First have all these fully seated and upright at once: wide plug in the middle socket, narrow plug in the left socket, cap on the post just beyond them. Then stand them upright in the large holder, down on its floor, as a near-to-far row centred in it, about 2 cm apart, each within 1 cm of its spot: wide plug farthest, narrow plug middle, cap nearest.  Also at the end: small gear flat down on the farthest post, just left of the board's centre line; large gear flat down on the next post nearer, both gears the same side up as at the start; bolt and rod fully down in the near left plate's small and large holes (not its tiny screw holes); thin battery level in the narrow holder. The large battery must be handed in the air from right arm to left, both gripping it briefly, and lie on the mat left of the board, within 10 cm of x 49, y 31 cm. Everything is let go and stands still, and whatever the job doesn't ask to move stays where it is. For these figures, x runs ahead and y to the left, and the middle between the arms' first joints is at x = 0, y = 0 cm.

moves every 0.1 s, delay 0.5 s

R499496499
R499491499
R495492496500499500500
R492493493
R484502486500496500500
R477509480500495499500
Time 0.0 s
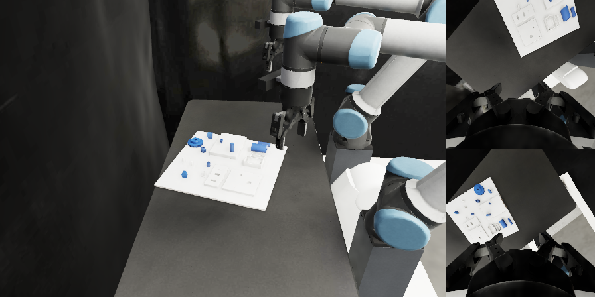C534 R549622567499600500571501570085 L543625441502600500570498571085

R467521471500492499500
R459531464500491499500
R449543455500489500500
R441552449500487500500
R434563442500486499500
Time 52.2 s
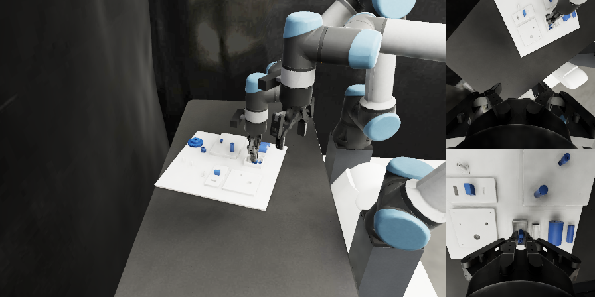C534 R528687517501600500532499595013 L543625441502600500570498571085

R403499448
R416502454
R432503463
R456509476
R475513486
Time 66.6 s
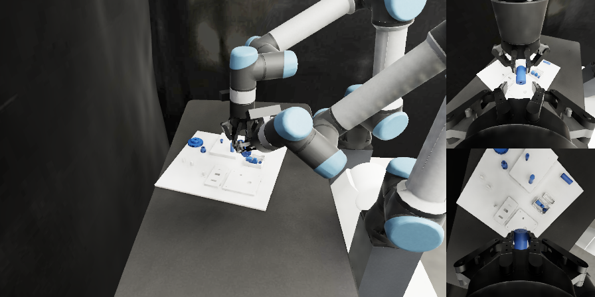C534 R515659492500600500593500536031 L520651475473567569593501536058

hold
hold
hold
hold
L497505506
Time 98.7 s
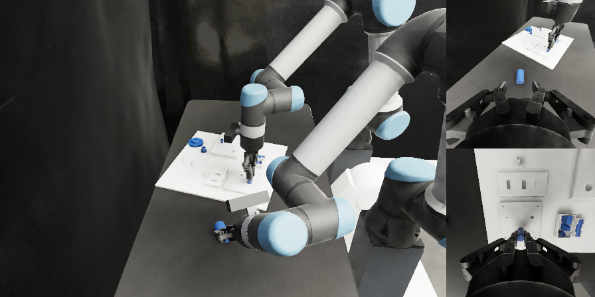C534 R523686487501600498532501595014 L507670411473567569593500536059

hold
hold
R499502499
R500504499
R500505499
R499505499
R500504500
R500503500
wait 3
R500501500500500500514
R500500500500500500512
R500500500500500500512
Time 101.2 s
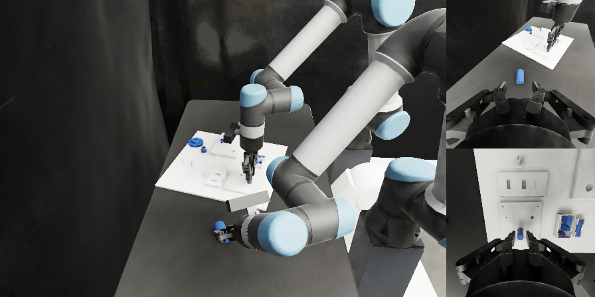C534 R523684487502600498532501595027 L507670411473567569593500536059

R482493543
R476496560
R470500580
R465502594501500501500
R462504604
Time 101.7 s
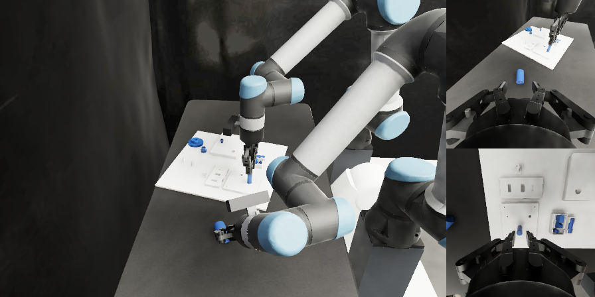C534 R522679489502600498532501595027 L507670411473567569593500536059

R460506610
R462507607
R464509602
R470509586
R475508572501500501500
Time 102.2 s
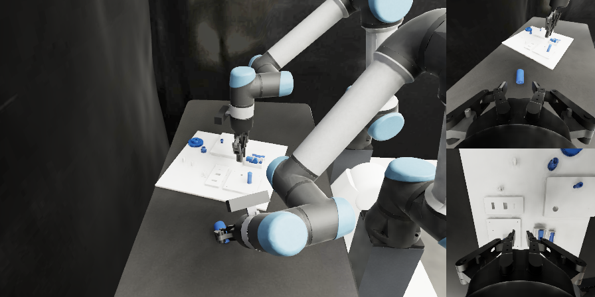C534 R513679510501600499532501595027 L507670411473567569593500536059

R482511551
R487514535
R492516521
R496517511
R498514506
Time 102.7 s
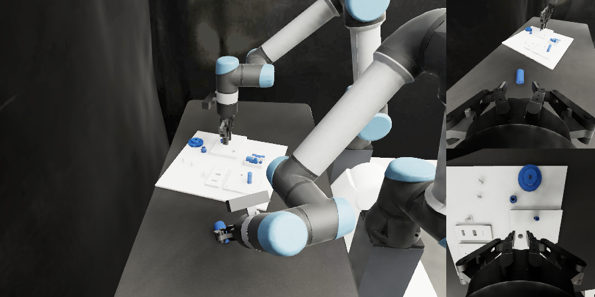C534 R502681540500600499532501595027 L507670411473567569593500536059

R499512503
R500508502
R500505501
R501503501
R501502500
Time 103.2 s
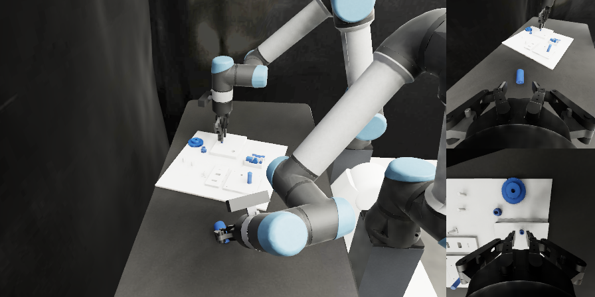C534 R499686548499600500532501595027 L507670411473567569593500536059

hold
hold
hold
hold
hold
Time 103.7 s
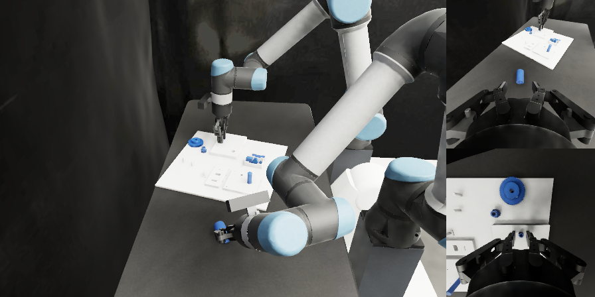C534 R498688548500600500532500595027 L507670411473567569593500536059

R500500500500500499473
R500500500500500499473
R500500500500500500473
hold
R498495500500500500484
R498491500500500500489
R498484500500500500489
R499478500500500501489
R500478496
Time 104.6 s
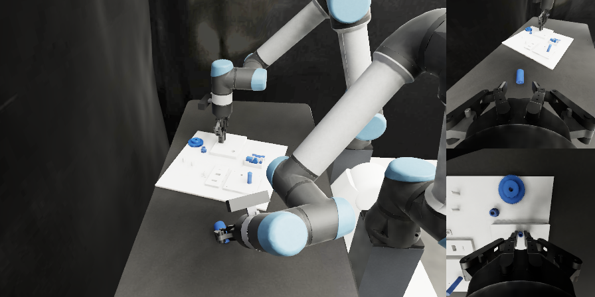C534 R499688548500600500532500595011 L507670411473567569593500536059

R501480493
R507484475
R513488459
R522492432
R530496411
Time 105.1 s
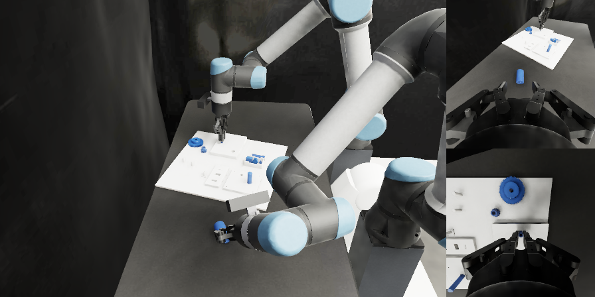C534 R499685548501600500532500595011 L507670411473567569593500536059

R536500395
R540502386
R538504393
R535506403
R527507427
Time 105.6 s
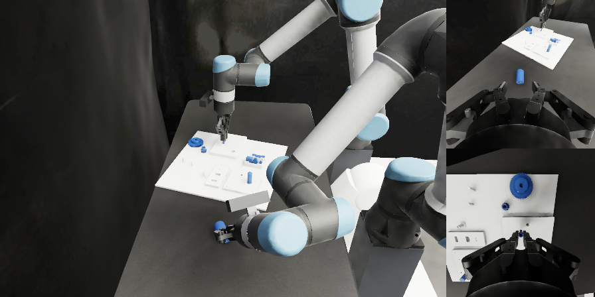C534 R502682537500600500532500595011 L507670411473567569593500536059

R519508448
R511505468
R506503482
R503501490
R501500495
